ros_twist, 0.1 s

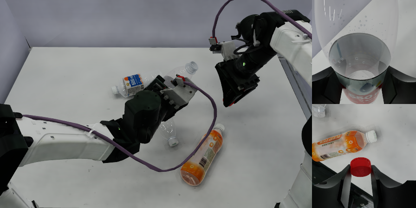R 333 -207 173, 10 35 -93, 55 -80 -24, 30. L 351 -16 186, 90 -41 -13, -41 -74 -53, 52. Camera -115 4 709, 63 0 -78, 0 -100 0

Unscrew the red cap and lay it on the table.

right_twist: {linear: {x: 0.028, y: -0.080, z: -0.104}, angular: {x: -0.30, y: 0.14, z: -0.27}}
right_gripper: {position: 0.000}
left_twist: {linear: {x: 0.037, y: -0.060, z: 0.018}, angular: {x: -0.10, y: 0.07, z: -0.09}}
left_gripper: {position: 0.012}
